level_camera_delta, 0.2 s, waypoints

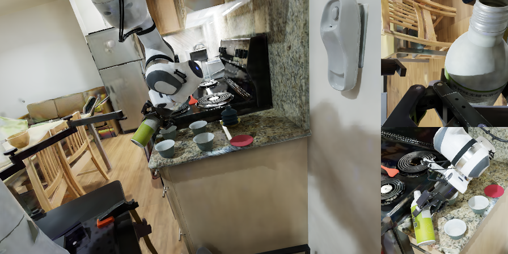R -242 284 801, -70 58 41, 63 77 -2, 64. Camera 393, -9 38 92, 97 23 0

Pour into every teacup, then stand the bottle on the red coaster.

R513484506532500470460
